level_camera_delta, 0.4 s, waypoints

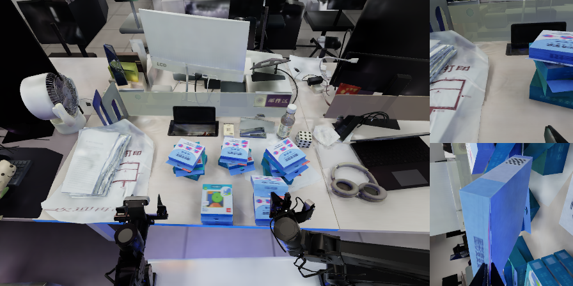R 181 681 328, -14 28 95, -5 95 -29, 2. L -255 716 340, -6 15 99, 100 7 5, 88. Camera 858, -1 77 63, 100 2 0

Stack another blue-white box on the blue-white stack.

R519557473498497497498 L500500500
